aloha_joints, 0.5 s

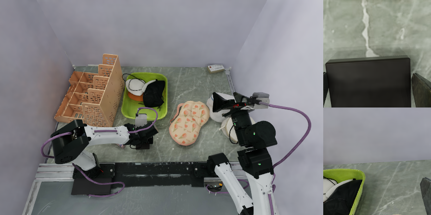R joints 14 23 55 -21 6 10, 191 -270 430, 97 13 20, 18 -96 -20, 90. L joints -65 88 44 -27 -27 -59, 169 66 34, 53 -7 -84, -3 -100 6, 76. Camera -188 1 957, 52 -4 -85, -2 -100 4
[-1.131, 1.529, 0.761, -0.467, -0.463, -1.030, 0.85, 0.247, 0.399, 0.965, -0.373, 0.096, 0.182, 1.00]

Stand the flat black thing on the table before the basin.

[-1.136, 1.556, 0.722, -0.430, -0.527, -1.053, 0.40, 0.247, 0.399, 0.965, -0.373, 0.096, 0.182, 1.00]
